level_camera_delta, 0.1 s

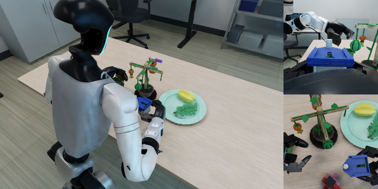R 4 577 543, -77 -3 63, 63 -2 77, 47, tips -36 55 134, -38 110 127, -59 42 53. L -86 554 682, 89 20 -41, 40 5 91, 27, tips 25 66 119, 26 101 121, 54 44 49. Camera 694, 0 68 73, 100 0 0

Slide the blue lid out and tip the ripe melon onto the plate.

R500500500500500500453t500500500i500501500 L515493463496512491506t500501500i500500500
